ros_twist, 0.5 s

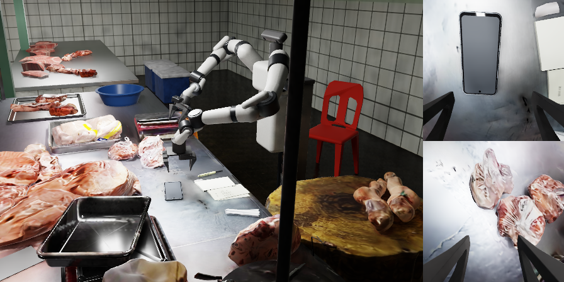R 394 -274 206, 53 19 -83, 67 -69 28, 54. L 493 136 120, -3 -16 -99, -98 17 0, 89. Camera 931 1690 831, -33 -88 -34, -94 35 0

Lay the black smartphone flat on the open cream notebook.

right_twist: {linear: {x: 0.100, y: -0.099, z: 0.011}, angular: {x: 0.38, y: -0.45, z: -0.71}}
right_gripper: {position: 0.035}
left_twist: {linear: {x: 0.029, y: -0.010, z: -0.050}, angular: {x: 0.00, y: -0.01, z: 0.00}}
left_gripper: {position: 0.089}
